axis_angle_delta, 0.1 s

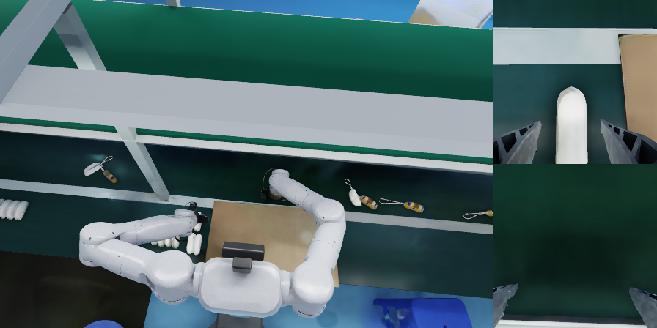R 486 -127 18, 9 0 -100, 0 -100 0, 82. L 328 244 78, 42 0 -91, 0 -100 0, 45. Camera -104 -5 1395, 50 2 -87, 9 -100 2

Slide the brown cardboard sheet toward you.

right position: -0.1 0.1 -0.5; rotation: 0.08 0.66 0.75 0.3
left position: 0.0 0.0 0.0; gripper: 4.4
